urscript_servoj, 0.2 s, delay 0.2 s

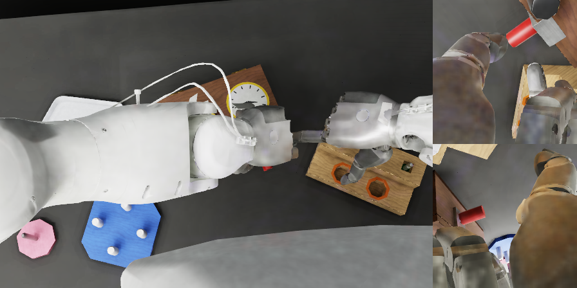R joints 105 -33 -67 81 -92 -39 15, 386 -168 82, -7 18 -98, -70 -71 -8, 94, tips -62 -45 198, -63 -154 196, -22 -77 97, -3 -81 91, 17 -86 82. L joints 102 -8 -48 80 -115 -10 0, 392 -58 97, 16 5 -99, 33 -94 1, 28, tips -43 83 194, -41 118 194, -17 81 98, 1 83 91, 21 85 83. Camera 196 38 899, 27 -3 -96, -10 -99 0
servoj([1.8413, -0.5776, -1.1749, 1.4218, -1.6114, -0.6810, 0.2700]) # right
rq_move(6) # right
set_thumb([-0.062, -0.045, 0.198]) # right
set_index([-0.063, -0.154, 0.196]) # right
set_middle([-0.022, -0.077, 0.097]) # right
set_ring([-0.003, -0.081, 0.091]) # right
set_little([0.017, -0.086, 0.082]) # right
servoj([1.7807, -0.1398, -0.8325, 1.3959, -2.0041, -0.1807, -0.0051]) # left
rq_move(182) # left
set_thumb([-0.043, 0.083, 0.194]) # left
set_index([-0.041, 0.118, 0.194]) # left
set_middle([-0.017, 0.081, 0.098]) # left
set_ring([0.001, 0.083, 0.091]) # left
set_little([0.021, 0.085, 0.083]) # left

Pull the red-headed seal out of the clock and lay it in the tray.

servoj([1.8419, -0.5780, -1.1753, 1.4227, -1.6119, -0.6810, 0.2700]) # right
rq_move(0) # right
set_index([-0.062, -0.153, 0.196]) # right
servoj([1.7063, -0.0831, -0.8173, 1.2766, -2.0708, -0.2088, 0.0618]) # left
rq_move(175) # left
set_thumb([-0.043, 0.084, 0.194]) # left
